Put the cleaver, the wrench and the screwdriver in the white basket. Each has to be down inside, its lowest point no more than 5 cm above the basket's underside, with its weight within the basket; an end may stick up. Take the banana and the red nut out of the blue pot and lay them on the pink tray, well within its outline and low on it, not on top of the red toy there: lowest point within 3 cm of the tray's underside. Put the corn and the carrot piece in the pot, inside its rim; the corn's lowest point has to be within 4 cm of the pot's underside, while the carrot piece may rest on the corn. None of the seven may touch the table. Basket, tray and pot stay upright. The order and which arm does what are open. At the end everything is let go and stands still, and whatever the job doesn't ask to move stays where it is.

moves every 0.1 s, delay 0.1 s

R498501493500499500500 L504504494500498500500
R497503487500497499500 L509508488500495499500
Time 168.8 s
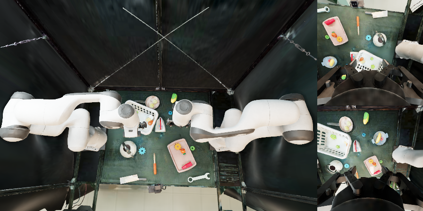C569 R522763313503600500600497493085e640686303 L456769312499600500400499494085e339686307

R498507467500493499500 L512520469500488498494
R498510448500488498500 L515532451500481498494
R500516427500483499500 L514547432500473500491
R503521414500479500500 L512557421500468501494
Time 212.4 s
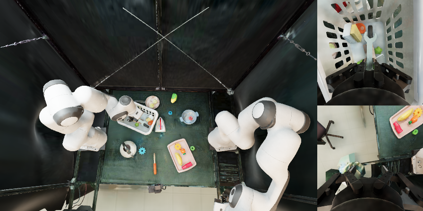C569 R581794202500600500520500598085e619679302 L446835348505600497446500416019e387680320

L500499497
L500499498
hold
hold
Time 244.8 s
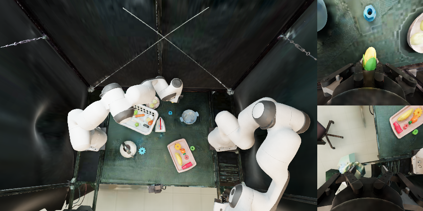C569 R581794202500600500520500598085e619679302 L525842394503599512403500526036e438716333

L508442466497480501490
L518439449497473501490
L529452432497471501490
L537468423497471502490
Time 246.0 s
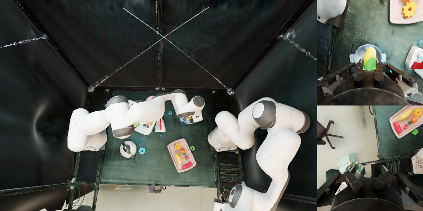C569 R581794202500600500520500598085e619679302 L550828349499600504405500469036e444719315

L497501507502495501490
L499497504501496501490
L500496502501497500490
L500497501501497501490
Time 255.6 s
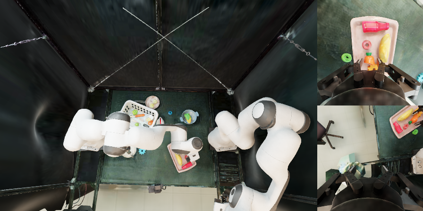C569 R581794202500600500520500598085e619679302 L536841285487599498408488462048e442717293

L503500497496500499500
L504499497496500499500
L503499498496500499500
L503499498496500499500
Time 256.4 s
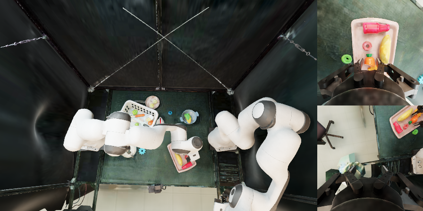C569 R581794202500600500520500598085e619679302 L537841284488599496409487462036e442717294

L500499499499501500464
L499500499500501500469
L499500500500500500469
L499500500500500500469
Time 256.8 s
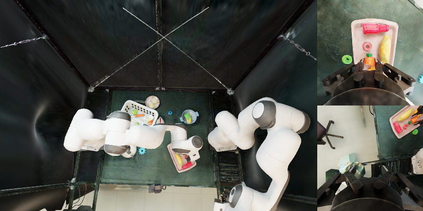C569 R581794202500600500520500598085e619679302 L537841284488599495408487462031e442717294

hold
L496493501
L492487501
L494475504500505499490
L496463507500510499490
L500460526499523498490
L503462545499533498490
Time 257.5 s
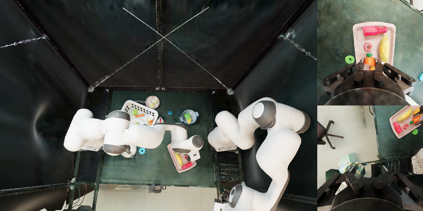C569 R581794202500600500520500598085e619679302 L540835285491599494405489471031e441715296

L507468569499538498490
L510475583499539498490
L513480588499544497490
L516483585500549497490
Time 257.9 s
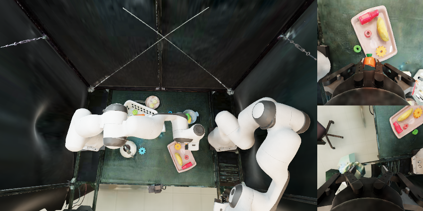C569 R581794202500600500520500598085e619679302 L544827306494600495401494510031e440712305

L517484581500551497490
L520485578501551497490
L524488578501548498490
L528493580502546498490
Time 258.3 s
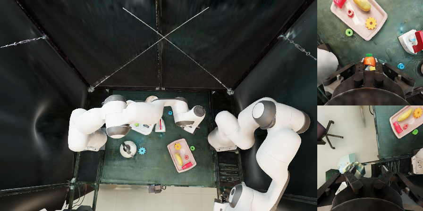C569 R581794202500600500520500598085e619679302 L549822332498600497418500557031e441714317

L528502570502546498490
L527510560503547498490
L519518535503534500490
L512522516502521501490
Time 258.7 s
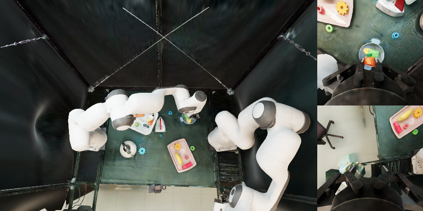C569 R581794202500600500520500598085e619679302 L555822352501600498451502587031e443720326

L505517502502510502490
L501510497502506502490
L500503498502503502490
L500499501503502501490
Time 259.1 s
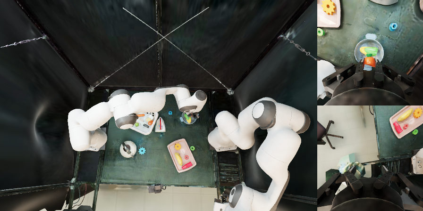C569 R581794202500600500520500598085e619679302 L556827352500600497458503591031e445724328

L500498503503501501490
L499499503503501501490
L499499503503501501490
L499499503503501501490
L499499502
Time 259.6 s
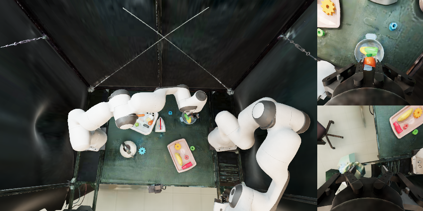C569 R581794202500600500520500598085e619679302 L556827352500600498459502591031e445724328

hold
hold
hold
hold
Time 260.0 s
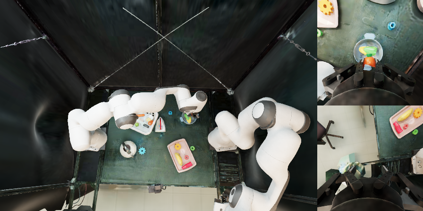C569 R581794202500600500520500598085e619679302 L556827353500600500459500591031e445725328

L501505499
L502510500
L504518500
L506525501
L508528501
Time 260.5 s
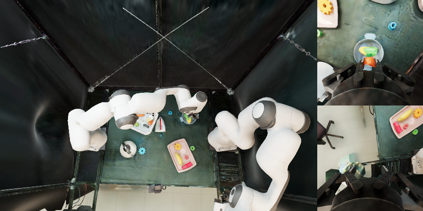C569 R581794202500600500520500598085e619679302 L556829352499600499459500591031e446726328

L510527502
L510519502
L509512503
L506510502501500499514
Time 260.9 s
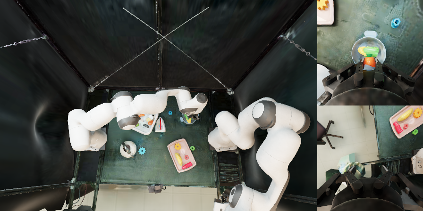C569 R581794202500600500520500598085e619679302 L557834353499600499459500591031e447730328

L504509501501500499512
L503508501500499499512
L503507501500499499506
L501498501
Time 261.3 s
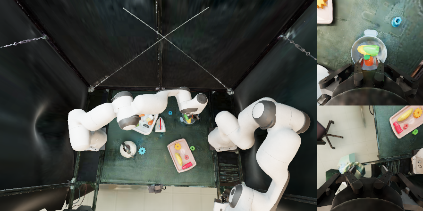C569 R581794202500600500520500598085e619679302 L557835352499600500459500591043e448731328

L499489500
L497469500
L496450500
L494434499
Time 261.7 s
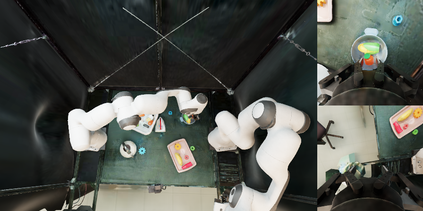C569 R581794202500600500520500598085e619679302 L559832353501600500459500591043e447729328

L492425499
L491436498
L491451497
L490473496
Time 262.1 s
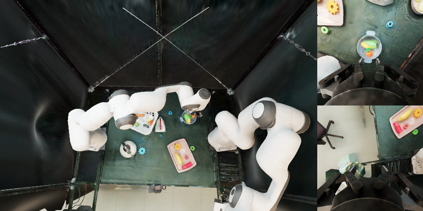C569 R581794202500600500520500598085e619679302 L560813354502600501459500591043e445723327

L490488496
L491496496
L491497496
L492497496
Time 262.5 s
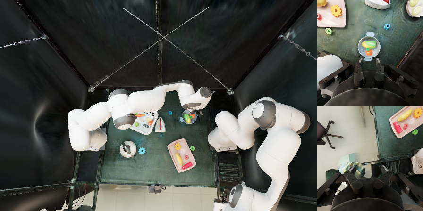C569 R581794202500600500520500598085e619679302 L559811354501600501459500591043e444722327

L493497496
L494496497
L495496497
L496496498
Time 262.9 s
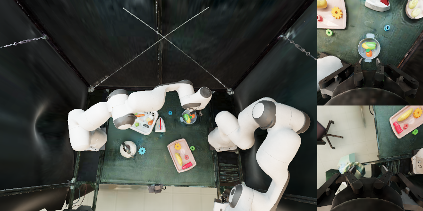C569 R581794202500600500520500598085e619679302 L558811353500600501459499591043e444721327

L496497499
L497499499
hold
hold
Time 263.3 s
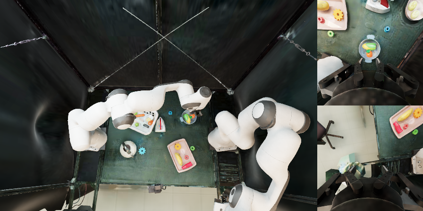C569 R581794202500600500520500598085e619679302 L557810352500600500458500591043e443720327

hold
L502501501
L502500501
L503500501
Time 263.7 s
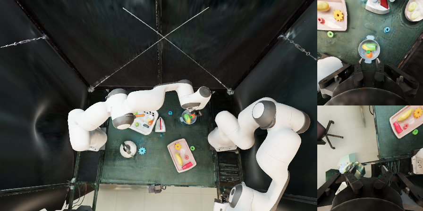C569 R581794202500600500520500598085e619679302 L557811353499600500458500591043e443720327

L503500500
L503500500
L503500500
L503500501
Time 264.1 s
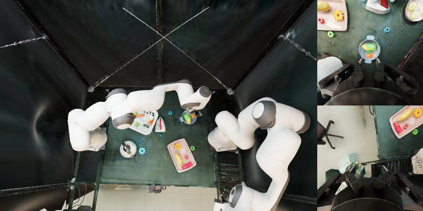C569 R581794202500600500520500598085e619679302 L557810352499600499458500591043e443720327

L502500501
L502500501
hold
hold
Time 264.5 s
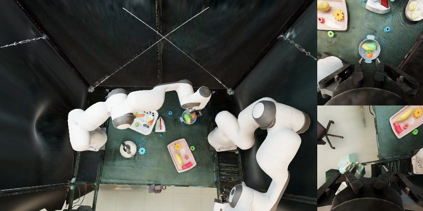C569 R581794202500600500520500598085e619679302 L557810352500600500458500591043e443720327

hold
hold
hold
hold
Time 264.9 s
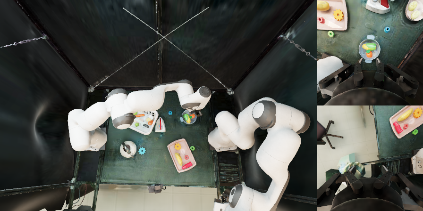C569 R581794202500600500520500598085e619679302 L557810352500600500458500591043e443720327

done
